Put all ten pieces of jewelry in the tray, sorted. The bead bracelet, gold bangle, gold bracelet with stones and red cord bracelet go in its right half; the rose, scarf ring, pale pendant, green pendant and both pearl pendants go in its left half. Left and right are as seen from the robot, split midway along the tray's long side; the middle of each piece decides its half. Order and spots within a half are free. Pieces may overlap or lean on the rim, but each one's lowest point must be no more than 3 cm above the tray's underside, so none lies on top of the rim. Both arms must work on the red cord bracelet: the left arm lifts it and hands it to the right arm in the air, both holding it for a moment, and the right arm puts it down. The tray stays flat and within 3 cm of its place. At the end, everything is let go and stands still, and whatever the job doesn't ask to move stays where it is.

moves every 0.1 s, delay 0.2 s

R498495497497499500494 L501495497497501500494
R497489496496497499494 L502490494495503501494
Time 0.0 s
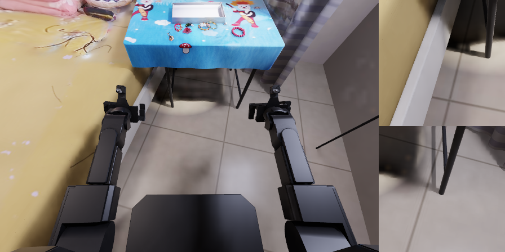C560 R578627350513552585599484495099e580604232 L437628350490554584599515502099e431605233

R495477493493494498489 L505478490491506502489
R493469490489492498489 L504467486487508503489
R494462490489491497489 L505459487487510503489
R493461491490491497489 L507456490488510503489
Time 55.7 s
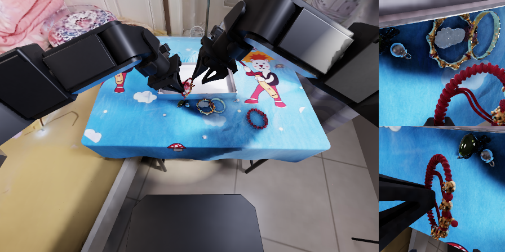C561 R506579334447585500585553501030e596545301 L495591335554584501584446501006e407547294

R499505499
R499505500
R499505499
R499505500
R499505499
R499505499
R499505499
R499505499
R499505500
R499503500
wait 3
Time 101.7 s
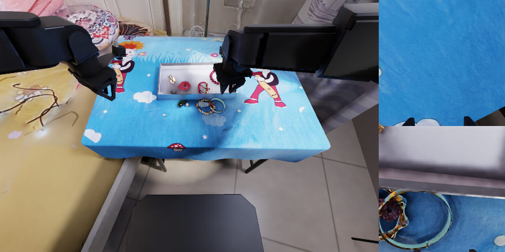C561 R531601341499600500599501515026e592527307 L440589326500600501582500443028e384511279

R507499502
R506499502
R506498502
R506498502
R506498502
R506499502
R506499502
R506499502
R506498502
R507503501501500499500
R506507499501498499500
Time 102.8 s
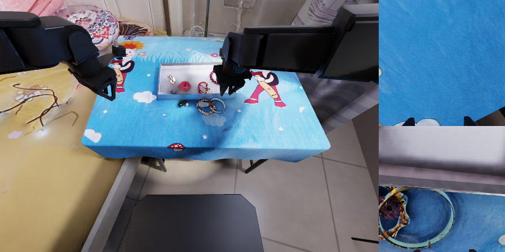C561 R532602340499600499599501515026e592527307 L440589326500600501582500443028e384511279

R505519495
R506528495
R505535492
R506534495
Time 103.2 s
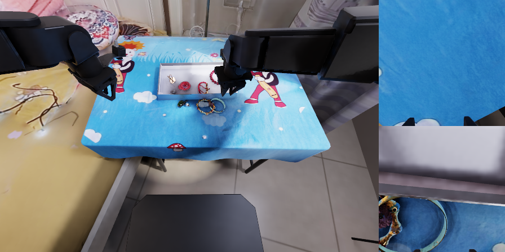C561 R532606341499600502598501518026e592529307 L440589326500600501582500443028e384511279

R504521500
R502513501
R501510500
R500510499
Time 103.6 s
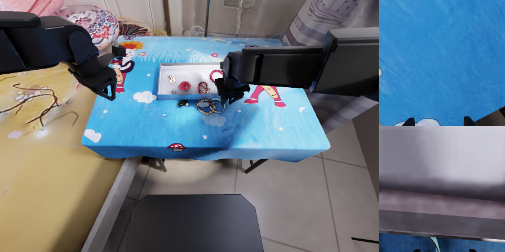C561 R534614340500600500599500516026e592534306 L440589326500600501582500443028e384511279

R499508498499499499494
R498506498499499500494
R498504499499499500489
R498504499499500500489
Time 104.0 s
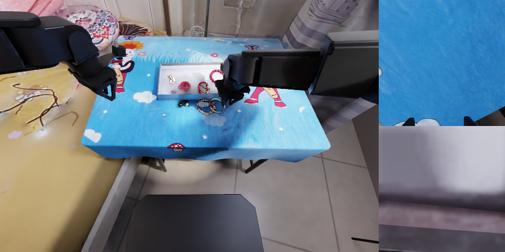C561 R535616340500600500599500517020e592535306 L440589326500600501582500443028e384511279

R498504499500500500491
R498503498499500500494
R497503497499500500495
R498503498
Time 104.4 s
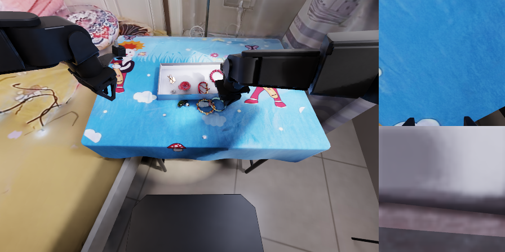C561 R535616340500600500599500517004e592535306 L440589326500600501582500443028e384511279

R497503498
R497503498
R497503498
R497499498499499500504
R497494498
R497481499
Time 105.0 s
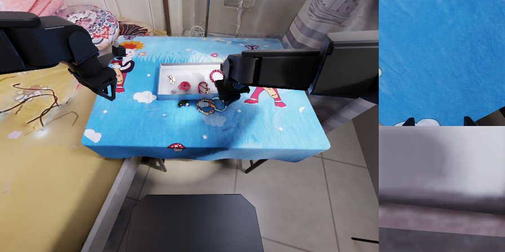C561 R535616340500600500599500517003e592535306 L440589326500600501582500443028e384511279

R497469500e506486500
R497461503e507481500
R496460505503499502500
R500468505503500501500
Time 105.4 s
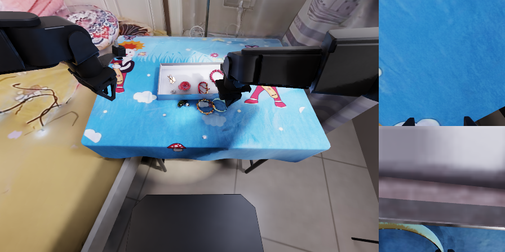C561 R535611338502600497598498518003e592533306 L440589326500600501582500443028e384511279

R499476504
R498486501
R499490501
R499490502
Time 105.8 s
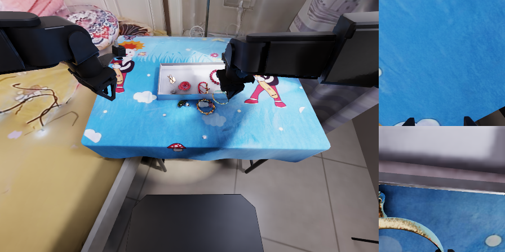C561 R535604339502600499598498517003e593529306 L440589326500600501582500443028e384511279

R500490503
R500491503
R500491503
R500490503
R500491503
R500491503
R500491503
R500491503
R500491503
R499492502
R499495501
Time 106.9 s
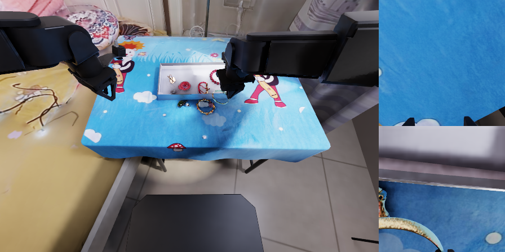C561 R535603339502600499598498517003e594528306 L440589326500600501582500443028e384511279

R499498500
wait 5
R499498506501501501500
R497497511501502501500
R495496524502505501500
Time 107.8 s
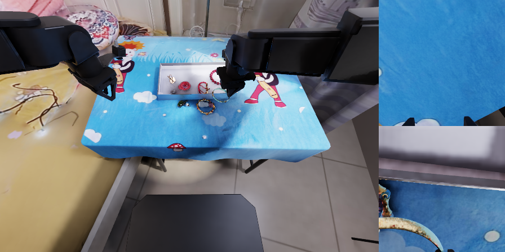C561 R534602339501600500598499517003e593527306 L440589326500600501582500443028e384511279

R493496536503507500500
R491496532502505500500
R490496532502504500500
R492497535502506501500
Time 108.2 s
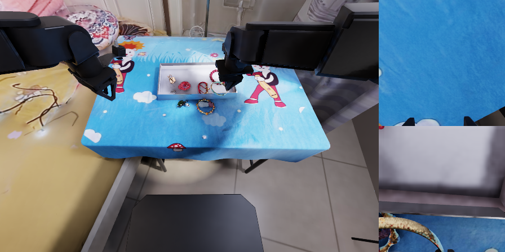C561 R532600348500600502599500513003e590527308 L440589326500600501582500443028e384511279

R491496542503507501500
R494496529502505500500
R495496529502506500500
R494498534502506500500
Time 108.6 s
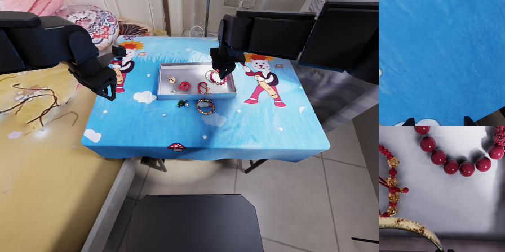C561 R528598360498600505600501507003e582526311 L440589326500600501582500443028e384511279

R493498532502506500500
R492500529503507500500
R495502530503508501500
R496509527503508501500
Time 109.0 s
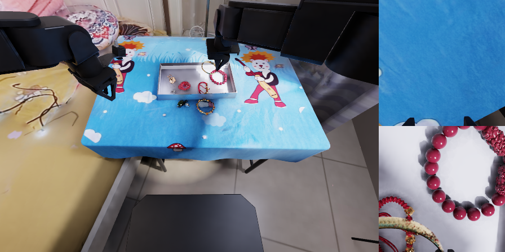C561 R526598369498600508600502503003e575526313 L440589326500600501582500443028e384511279

R496515521503508501500
R499523512501506501500
R500530505499504500500
R501530497497503499500
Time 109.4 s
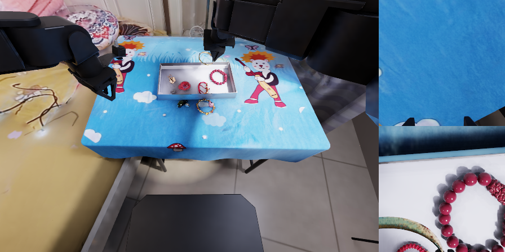C561 R523597381496599516600505494003e567527314 L440589326500600501582500443028e384511279

R500527495497502499500
R499522497
R500523496
R500523494
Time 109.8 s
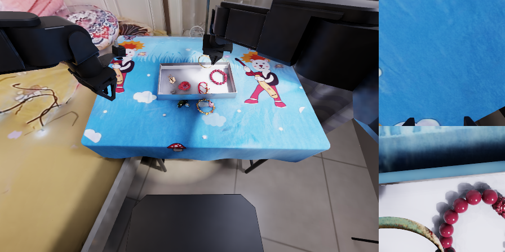C561 R524603382497599515600505492003e564530314 L440589326500600501582500443028e384511279

R500521494
R499518495
R498518495
R498519494
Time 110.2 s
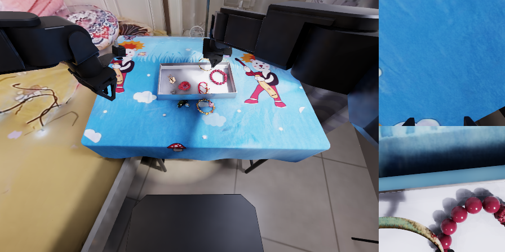C561 R524606381497599515600504492003e563532314 L440589326500600501582500443028e384511279

R498520494
R499517494498500500514
R499514495498501500512
R499512495498501500509
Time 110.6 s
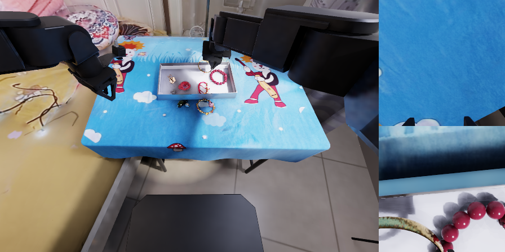C561 R524608381497599515600505492005e562533313 L440589326500600501582500443028e384511279

R500512495
R499512494
R499512494
R499510495
